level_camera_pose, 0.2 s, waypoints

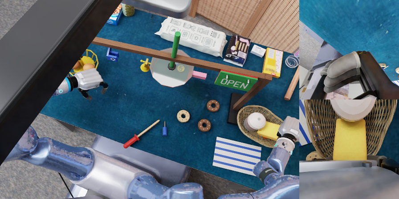R 558 998 215, 3 100 2, 51 -3 86, 58, tips -23 68 136, -29 143 136, -29 83 76, -47 87 73, -63 88 64. L -224 940 368, 17 89 -43, 84 9 53, 43, tips 33 78 135, 38 139 133, 36 85 76, 53 87 71, 70 91 66. Camera 1083, 0 94 35, 100 0 0
R640750304503600502551497586058t500500500i500500500m500500500r500500500l500500500 L444735342517589457584509553043t500500500i500500500m500500500r500500500l500500500

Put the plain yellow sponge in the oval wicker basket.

R639750304503600502551497586012 L444735342517589457584509553047t500501500i500499500
